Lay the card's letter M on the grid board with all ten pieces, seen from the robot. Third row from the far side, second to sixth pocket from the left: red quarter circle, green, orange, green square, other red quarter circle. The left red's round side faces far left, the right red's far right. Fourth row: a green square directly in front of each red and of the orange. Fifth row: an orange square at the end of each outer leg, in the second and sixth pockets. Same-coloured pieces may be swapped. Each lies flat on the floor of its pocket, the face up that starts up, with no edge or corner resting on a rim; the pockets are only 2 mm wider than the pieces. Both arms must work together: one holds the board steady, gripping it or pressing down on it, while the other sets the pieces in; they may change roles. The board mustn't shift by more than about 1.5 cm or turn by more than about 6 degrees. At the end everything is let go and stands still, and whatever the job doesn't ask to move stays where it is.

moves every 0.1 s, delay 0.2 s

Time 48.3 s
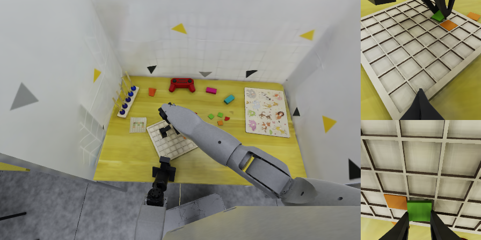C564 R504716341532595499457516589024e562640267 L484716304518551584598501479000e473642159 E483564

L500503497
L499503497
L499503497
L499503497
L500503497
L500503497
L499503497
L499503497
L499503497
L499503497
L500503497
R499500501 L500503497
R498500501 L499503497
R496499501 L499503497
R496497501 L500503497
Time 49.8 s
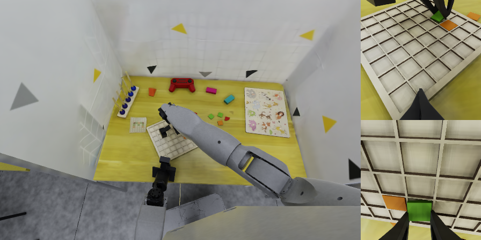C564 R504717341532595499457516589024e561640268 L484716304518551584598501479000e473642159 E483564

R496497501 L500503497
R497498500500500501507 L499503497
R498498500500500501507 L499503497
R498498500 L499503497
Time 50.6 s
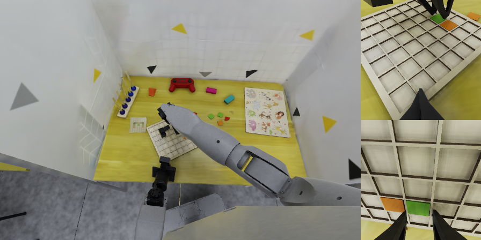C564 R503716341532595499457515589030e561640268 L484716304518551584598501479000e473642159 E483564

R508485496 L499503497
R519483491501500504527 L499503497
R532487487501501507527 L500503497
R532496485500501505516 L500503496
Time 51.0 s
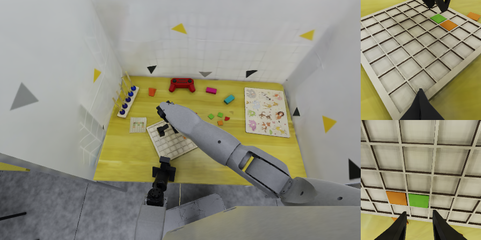C564 R502710341527596501456512589042e565641266 L484716304518551584598501479000e473642159 E483564

R534502483499500503500e542503486 L499503496
R533499482500500505500e545502484 L499503497
R533495482501500506500 L499503497
R539498485501501506500 L499503496
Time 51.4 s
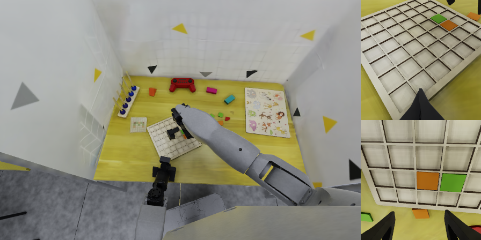C564 R513709333519598498455510589057e580644259 L484716304518551584598501479000e473642160 E483564

R539503480500501506500 L499502497
R537506477499501506500 L499503497
R532507479499500506500e540494480 L499503497
R526507485500500505500e535492486 L499503497
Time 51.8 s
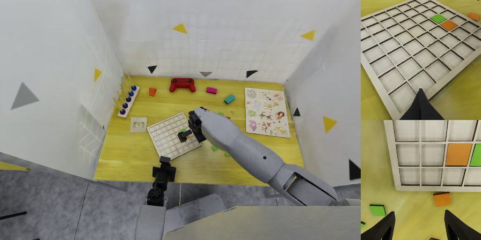C564 R526709328509600500457504590057e595644251 L484716304518551584598501479000e473642160 E483564

R524507489500500503500 L499503496
R518504492501500503500 L499503496
R511502494 L499503497
R508502494 L499503497
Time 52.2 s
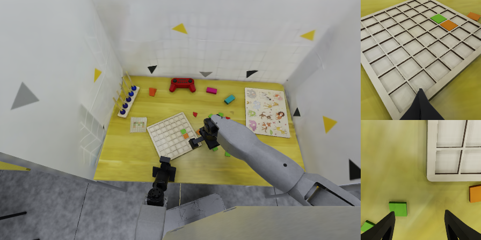C564 R535712324503600500457502590057e606642245 L484716304518551584598501479000e473642160 E483564

R507503495500500501500 L500503497
R507503495 L500503497
R510504496e511495500 L499503497
R507502498e510495503 L499503496
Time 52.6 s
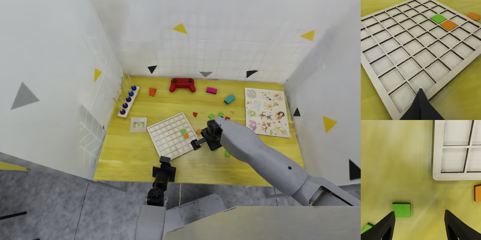C564 R536713322500600500457500590057e608642243 L484716304518551584598501479000e473642160 E483564

R508501499 L499503497
R507501499 L499503497
R505501498 L499502497
R504501498 L499503496
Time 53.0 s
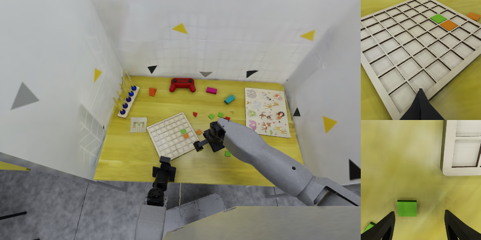C564 R538714321500600500457500590057e611641243 L484716304518551584598501479000e473642160 E483564

R503500499 L499503496
R502499500 L499502497
R502499500 L499503497
R502499500 L499503497
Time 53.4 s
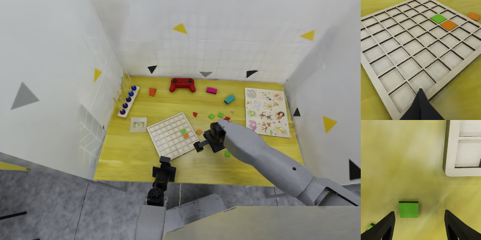C564 R539715321500600500457500590057e611641242 L484716304518551584598501479000e473642160 E483564

R502499500 L500503497
L499503496
L499503497
L499503497
L499503497
L499503497
L499503497
L499503497
R504502498500501500484 L499503497
R507506496500501500484 L499503497
R509507493499501500492 L499503497
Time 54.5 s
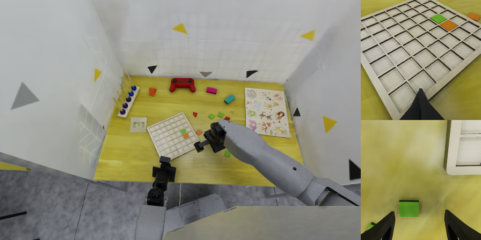C564 R539715321500600500457500590050e612641242 L484716304518551584598501479000e473642160 E483564

R508506493 L499503497
R506505497 L499503497
R505504499 L499503497
R504503501 L499503497
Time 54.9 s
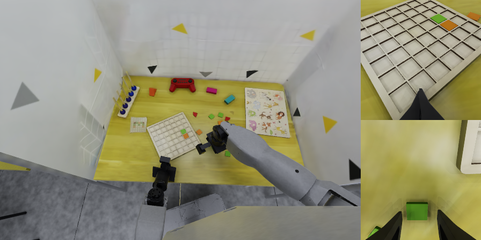C564 R542718318500600500458500591041e613641240 L484716304518551584598501479000e473642160 E483564

R503503502 L499503496
R503503502 L499503497
R502501502 L499503497
R501500502500500500482 L499502497
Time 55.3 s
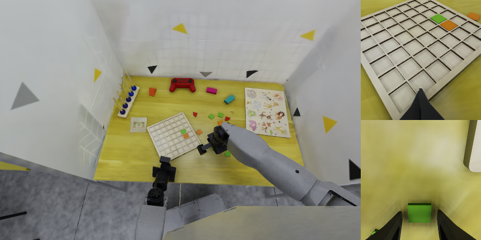C564 R543720319500600500458501591041e613641240 L484716304518551584598501479000e473642160 E483564

R501499502501500500481 L499503497
R500499503502500500490 L499503497
R499499505 L499502497
R499499505 L499503497
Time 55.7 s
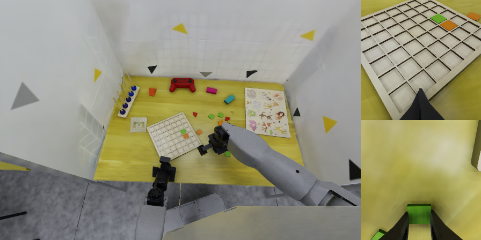C564 R544720318501600498458502591025e613640240 L484716304518551584598501479000e473642160 E483564

R499499505 L499503497
R496492505 L499503497
R494484506 L499503497
R482478507500499497500 L499503497
R471475508499499493500 L499503496
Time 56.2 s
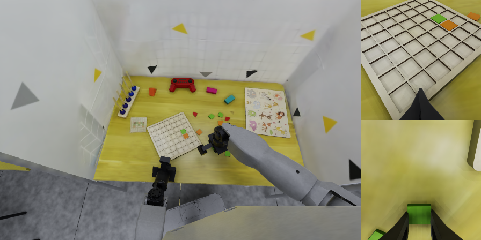C564 R543719319500600500458500591025e612641241 L484716304518551584598501479000e473642160 E483564

R462478515500499494500 L499503496
R457482516501499496500e471502533 L499503497
R461487513500500495500e472500533 L499503497
R464490513499500494500 L500502497
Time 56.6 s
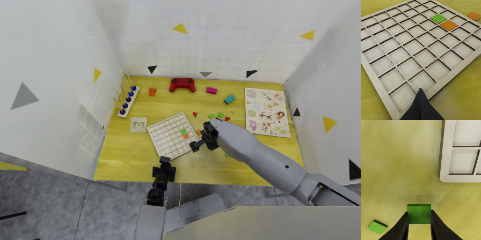C564 R531712322509600500456504590025e605642249 L484716304518551584598501479000e473642160 E483564

R464491518500500495500 L499503497
R460492515500499495500 L499503497
R457494510499499495500 L499503497
R458496510499500495500e462493530 L499503497
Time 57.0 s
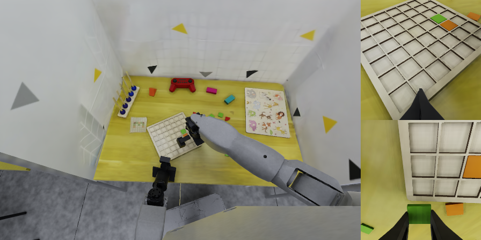C564 R519710327518598500456508589025e592642259 L484716304518551584598501479000e473642160 E483564

R461496512500500495500e464491530 L499503496
R476494511 L499503496
R481496511500500497500 L499503497
R480500506499500496500 L500502497
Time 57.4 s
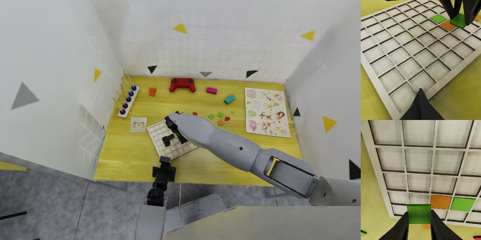C564 R505711330524597500456511589025e579641268 L484716304518551584598501479000e473642160 E483564

R482503504499500495500 L500502497
R478500500499499497500e479492514 L500502497
R484498500e487492514 L499502497
R490498504 L499502497
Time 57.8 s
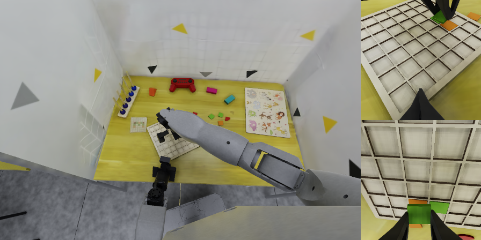C564 R499713332530595501456513589025e571639272 L484716304518551584598501479000e473642160 E483564

R493497506500501499500 L500502497
R493500504 L500502497
R492501501 L500502497
R489500499 L500502497
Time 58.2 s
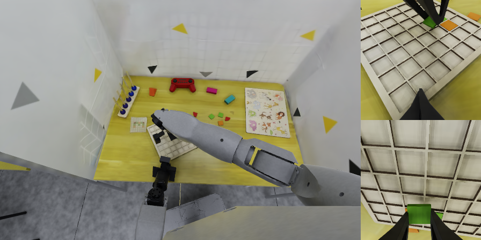C564 R497713333531595500456515589025e567638274 L484716304518551584598501479000e473642160 E483564

R490499500 L500502497
R493498501e495494508 L499502497
R496498500e498494508 L500502497
R499496501 L500502497
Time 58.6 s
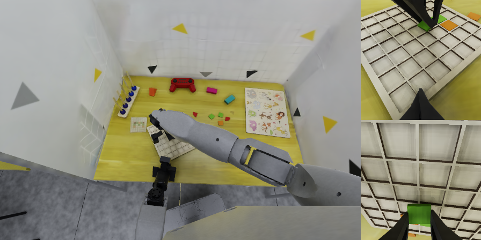C564 R494715333531595500456515589025e565637275 L484716304518551584598501479000e473642160 E483564

R501496501 L500502497
R501497500 L500502497
R500497500 L500502497
R500498500 L500502497
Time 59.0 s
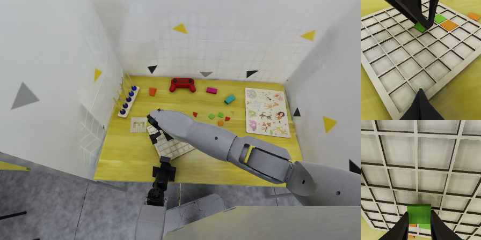C564 R493715333531595500456515588025e564637276 L484716304518551584598501479000e474642160 E483564

R499497500 L500502497
R499498499 L499502497
L499502497
L500502497
L500502497
L500502497
L500502497
R498501501499501499500 L500502497
R497503502 L500502497
R496502502500501500500 L500502497
R493501501 L500502497
R492501502 L499502497
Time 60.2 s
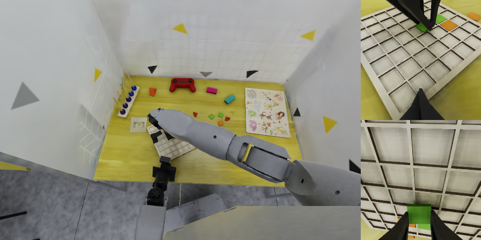C564 R494716334533594499457516589025e563636277 L484716304518551584598501479000e474642160 E483564

R494501501 L499502497
R497499501 L500502497
R499498501 L500502497
L500502497
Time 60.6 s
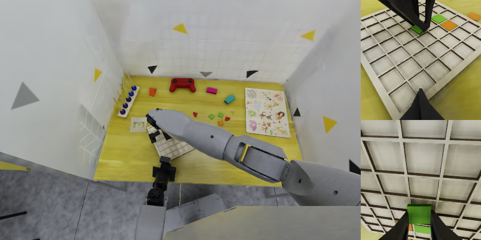C564 R492716334532595499458516589025e560636277 L484716304518551584598501479000e474642160 E483564

L500502497
L500502497
L499502497
L500502497
L500502497
L500502497
L500502497
L500502497
L500502497
R497498500 L499502497
R494498500 L499502497
R493498500 L500502497
R493499500 L500502497
R496499500 L500502497
R498499500 L500502497
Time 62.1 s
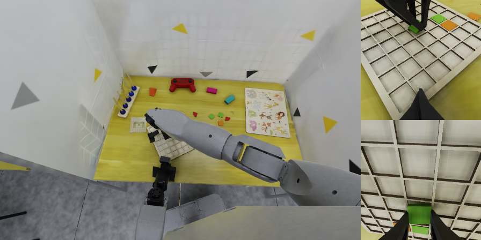C564 R490716335532595498458516589025e559636277 L484716304518551584598501479000e474642160 E483564

R499498500 L500502497
R498498500 L499502497
R499498500 L499502497
R499498500 L500502497
R499498500 L500502497
L500502497
L500502497
L500502497
L500502497
L500502497
L499502497
R500499500500500500507 L499502497
R500499500500500500506 L500502497
L500502497
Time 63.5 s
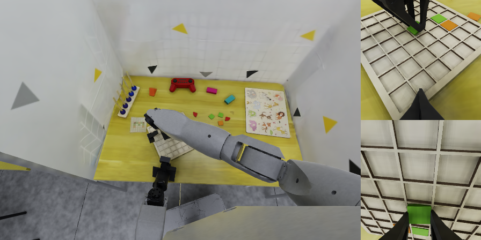C564 R490717335532595498458516589026e558635277 L484716304518551584598501479000e474642160 E483564

L500502497
L499502497
L500502497
R504492503 L500502497
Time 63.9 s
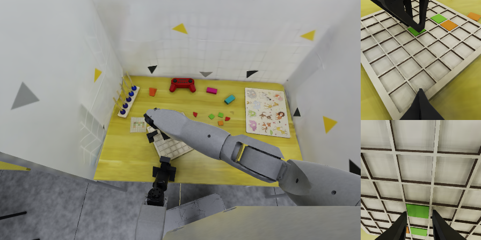C564 R489716335531595499458515589029e559635277 L484716304518551584598501479000e474642160 E483564

R507485506 L500502497
R513483513498493503528 L500502497
R522487521497487506528 L500502497
R530492524496485506516 L500502497
R532495524497484506500e537492515 L500502497
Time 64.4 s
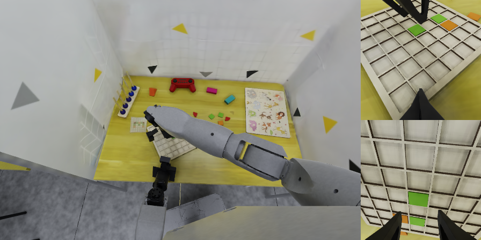C564 R490711338526596498448516584055e564635279 L484716304518551584598501479000e474642160 E483564

R529497522497484506500e536490516 L500502497
R529497523498484506500 L500502497
R528497526499484507500 L500502497
R526499524498483507500 L500502497
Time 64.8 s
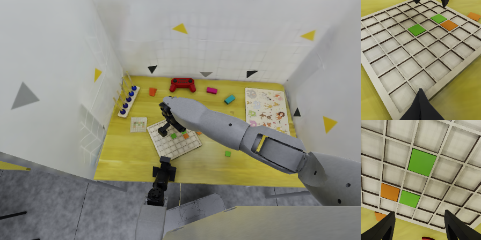C564 R501711346518598499428514568057e576633284 L485716304518551584598501479000e474642160 E483564

R527502523498483506500 L500502497
R526502523499484506500 L500502497
R518501515500491503500 L500502497
R516503513500493502500 L500502497
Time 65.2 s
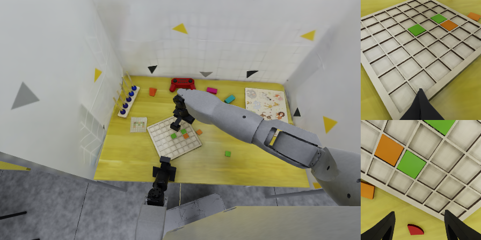C564 R508711355506600499412506547057e585630287 L485716304518551584598501479000e474642160 E483564

R513506513500491503500 L500502497
R510506512500490504500 L500502497
R509503509500494502500 L500502497
R511503509 L499502497
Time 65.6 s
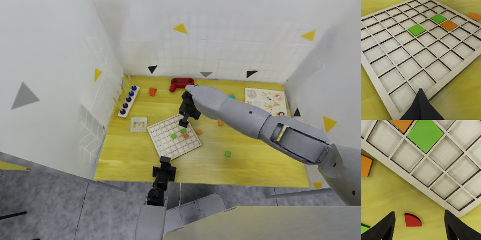C564 R512713360501600500407501536057e588628290 L485716304518551584598501479000e474642160 E483564

R507504507500499500500 L499502497
R504504506 L500502497
R504503506500498500500 L500502497
R503502504 L500502497
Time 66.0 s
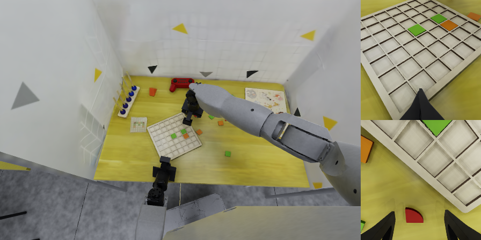C564 R515715363501600500406501535057e589627291 L485716304518551584598501479000e474642160 E483564

R502501504 L500502497
R502502505 L500502497
R502503504 L500502497
R501501502 L500502497
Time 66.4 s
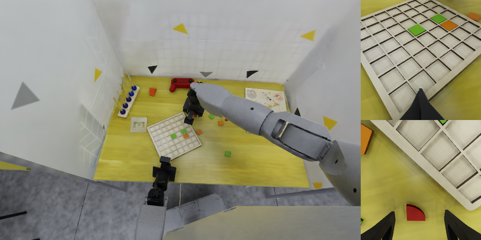C564 R516716365501600500406501533057e588627292 L485716304518551584598501479000e474642160 E483564

L500502497
L500502497
L499502497
L500502497
L500502497
L500502497
L500502497
L500502497
L499502497
L500502497
L500502497
L500502497
R501499503500501500485 L500502497
R502500505500502500485 L500502497
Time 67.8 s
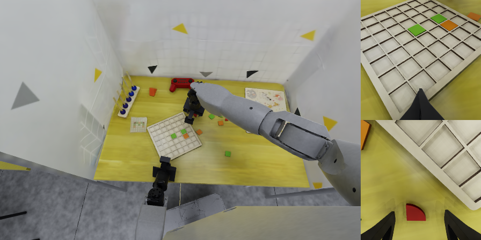C564 R517716365501600500406501533057e588627292 L485716304518551584598501479000e474642160 E483564

R503502506500502500492 L500502497
R503503506 L500502497
R503503505 L500502497
R503503504 L500502497
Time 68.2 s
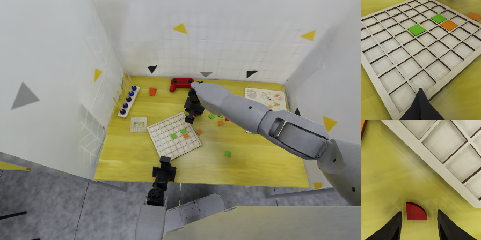C564 R518718367501600500406501535041e587626292 L485716304518551584598501479000e474642160 E483564

R503503502 L500502497
R502503501 L500502497
R501502500 L500502497
R501501500 L500502497
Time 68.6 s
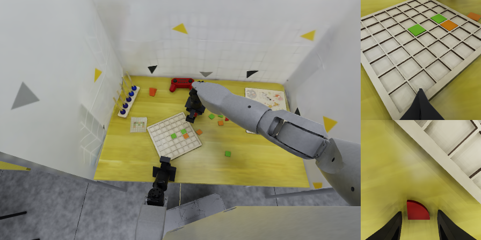C564 R519720369501600500406501535041e586626293 L485716304518551584598501479000e474642160 E483564

R501500500500500500481 L500502497
R500500500500500500481 L500502497
R498500500500500501490 L500502497
R497500500 L500502497
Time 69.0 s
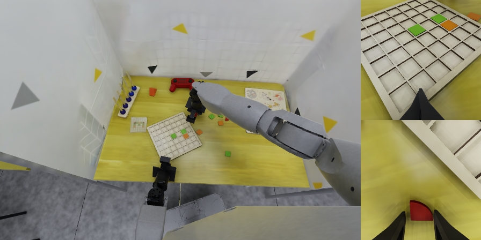C564 R520720368503600499406503534024e586626293 L485716304518551584598501479000e474642160 E483564

R497500500 L500502497
R497500500 L499502497
R495492499 L499502497
R492484497 L500502497
R483478491503507499500 L500502497
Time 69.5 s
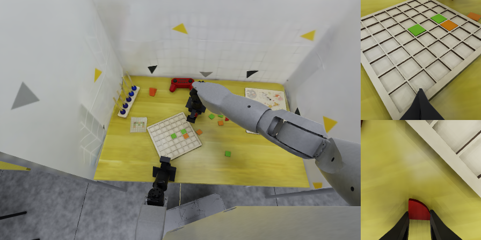C564 R520720369502600499406502534024e586626293 L485716304518551584598501479000e474642160 E483564

R476477485505514497500 L500502497
R469481481505516498500 L500502497
R466490476505515498500 L500502497
R474495480503509498500 L500502497
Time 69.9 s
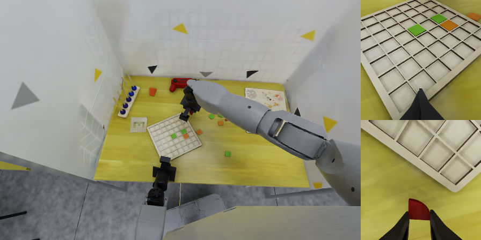C564 R511710367504600507413500549024e585627291 L485716304518551584598501479000e474642160 E483564

R474496481503509499500 L500502497
R473495482504513498500 L500502497
R479496485503510498500 L500502497
R475497481503509499500 L500502497
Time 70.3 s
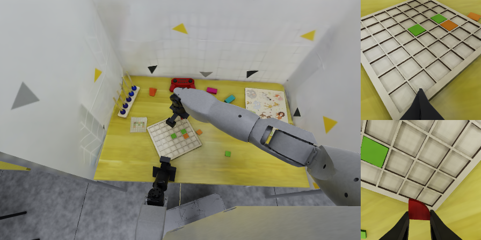C564 R501709360508599513423498563024e579631287 L485716304518551584598501479000e474642160 E483564

R472497480505513499500 L500502497
R477499482503510499500 L499502497
R473501478503509499500 L500502497
R473501480505512499500 L500502497
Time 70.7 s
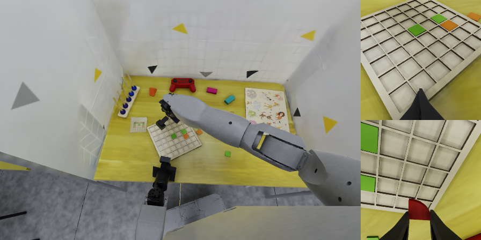C564 R491708354511598518433494574024e572633284 L485716304518551584598501479000e474642160 E483564

R479501483504510499500 L500502497
R480504480502508500500 L500502497
R484505483503509500500 L500502497
R487505485503508499500 L500502497
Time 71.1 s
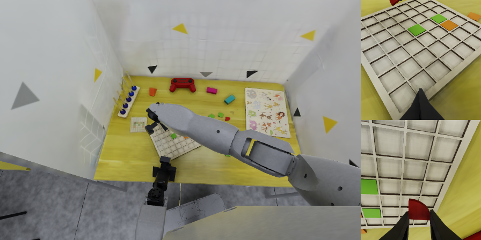C564 R481709348514596523443489582024e564635280 L485716304518551584598501479000e474642160 E483564

R489504486502506499500 L500502497
R491502489501504500500 L500502497
R494502491 L500502497
R498503492500502500500 L500502497
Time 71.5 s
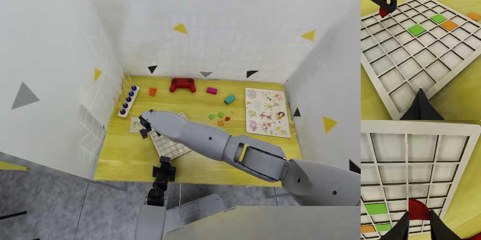C564 R477711343517595526451486586024e560636277 L485716304518551584598501479000e474642160 E483564

R500504491e495504487 L500502497
R500504490e495505485 L500502497
R498505487498502500500 L500502497
R497504488 L500502497
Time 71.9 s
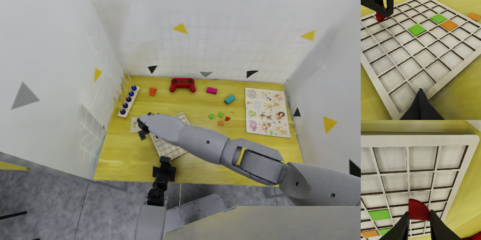C564 R477712342518595527453484587024e558637274 L485716304518551584598501479000e474642160 E483564

R499501493 L500502497
R501500496 L500502497
R502499498e499501495 L500502497
R502500498e499501495 L500502497
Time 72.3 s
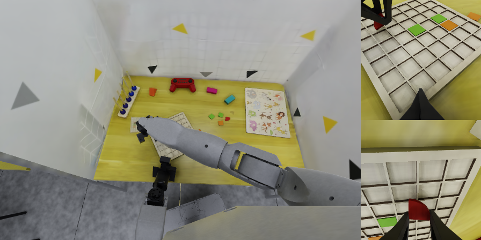C564 R475713339518595526453485587024e557638271 L485716304518551584598501479000e474642160 E483564

R501500496 L500502497
R500499498 L500502497
L500502497
L500502497
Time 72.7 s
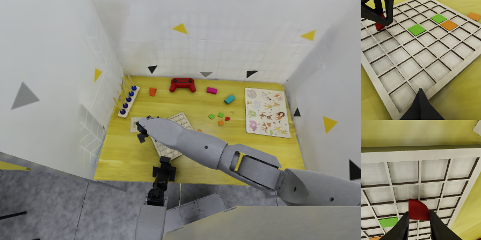C564 R476713339518595526454485587024e557638270 L485716304518551584598501479000e474642160 E483564

L500502497
L500502497
L500502497
L500502497
L500502497
L500502497
L500502497
R500501498500495500500 L500502497
R499503496500492500500 L500502497
R500505495500492500500 L500502497
R502505494500495500500 L500502497
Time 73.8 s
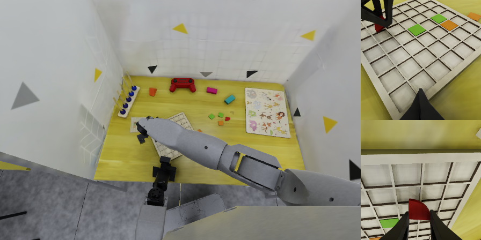C564 R475714338517595526449486585024e557638270 L485716304518551584598501479000e474642160 E483564

R504504494 L500502497
R503503495 L500502497
R501501497 L500502497
L500502497
